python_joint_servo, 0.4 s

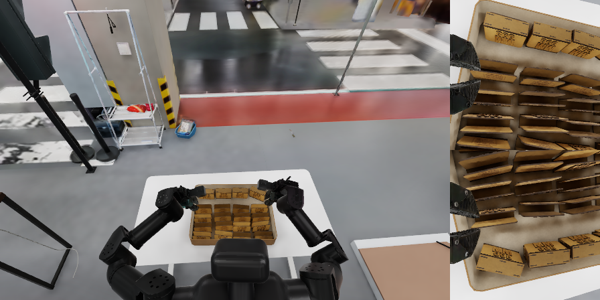R joints -35 -35 29 -105 41 46 93, 521 -215 166, 24 25 -94, 96 -20 19, 16. L joints -53 50 -54 -112 -7 53 -68, 510 183 166, 24 -30 -92, -97 -11 -22, 14. Camera -98 42 1249, 69 -3 -72, -5 -100 -1
right.servo_j([-0.617, -0.605, 0.508, -1.837, 0.721, 0.804, 1.616])
right.gripper.move(0.016)
left.servo_j([-0.917, 0.867, -0.947, -1.962, -0.117, 0.933, -1.194])
left.gripper.move(0.014)

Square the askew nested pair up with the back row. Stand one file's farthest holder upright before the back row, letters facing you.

right.servo_j([-0.699, -0.673, 0.595, -1.785, 0.581, 0.657, 1.578])
right.gripper.move(0.014)
left.servo_j([-1.017, 0.836, -1.041, -1.861, -0.168, 0.798, -1.292])
